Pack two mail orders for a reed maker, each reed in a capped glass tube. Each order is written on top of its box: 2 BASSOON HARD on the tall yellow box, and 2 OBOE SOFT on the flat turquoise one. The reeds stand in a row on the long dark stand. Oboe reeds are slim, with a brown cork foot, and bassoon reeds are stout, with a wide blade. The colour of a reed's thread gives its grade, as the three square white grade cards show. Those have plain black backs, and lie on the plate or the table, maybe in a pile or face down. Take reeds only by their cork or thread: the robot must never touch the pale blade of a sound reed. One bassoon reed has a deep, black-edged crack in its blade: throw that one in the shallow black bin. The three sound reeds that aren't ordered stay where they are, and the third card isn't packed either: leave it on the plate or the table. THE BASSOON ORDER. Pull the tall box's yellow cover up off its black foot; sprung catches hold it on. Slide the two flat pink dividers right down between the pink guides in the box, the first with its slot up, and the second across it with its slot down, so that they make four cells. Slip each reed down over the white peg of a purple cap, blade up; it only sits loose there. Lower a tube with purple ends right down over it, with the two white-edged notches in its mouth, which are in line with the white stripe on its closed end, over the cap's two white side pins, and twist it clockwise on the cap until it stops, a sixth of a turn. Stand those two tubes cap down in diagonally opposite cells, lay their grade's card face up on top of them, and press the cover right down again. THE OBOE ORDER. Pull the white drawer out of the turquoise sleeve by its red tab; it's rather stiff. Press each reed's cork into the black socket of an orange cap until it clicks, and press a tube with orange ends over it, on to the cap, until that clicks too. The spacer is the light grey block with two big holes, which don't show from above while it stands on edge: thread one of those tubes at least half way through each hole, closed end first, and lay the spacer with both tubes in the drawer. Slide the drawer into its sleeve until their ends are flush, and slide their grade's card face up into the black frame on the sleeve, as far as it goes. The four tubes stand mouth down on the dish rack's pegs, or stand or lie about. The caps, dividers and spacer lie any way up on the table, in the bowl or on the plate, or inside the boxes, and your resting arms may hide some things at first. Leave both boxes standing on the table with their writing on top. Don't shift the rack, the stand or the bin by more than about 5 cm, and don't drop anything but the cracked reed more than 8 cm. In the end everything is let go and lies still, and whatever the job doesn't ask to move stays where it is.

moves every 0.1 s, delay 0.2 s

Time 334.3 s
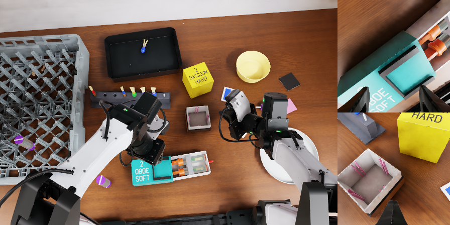C569 R535708331439562549571515569000 L483708296525596485585471456047

R495493497482516507500 L493496495507517485500
R496493496482516507500 L493496494507516485500
R497493496482517507500 L494496494508516485500
R496493496482517506500 L495496494508516485500
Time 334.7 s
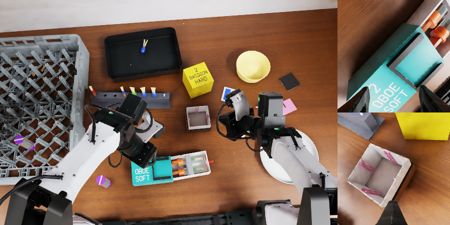C569 R534709328441569542578534553000 L478708295533593486575465444047

R496492495483518505500 L496496494509516485500
R497492495483518505500 L496496494510515485500
R498492494483518504500 L496496494510515485500
R497492494483519503500 L497495494511515485500
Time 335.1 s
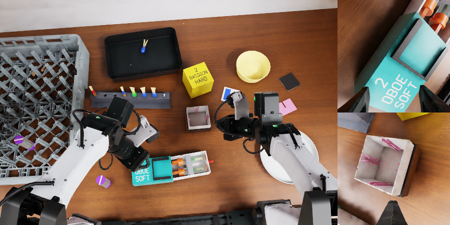C569 R533710323444575534583547531000 L475709294540591488564463433047

R497491493484519502500 L498496495512515485500
R498491493484519502500 L499496494512515485500
R499492492484520502500 L499496494512514486500
R499492492484520501500 L499496494513514486500
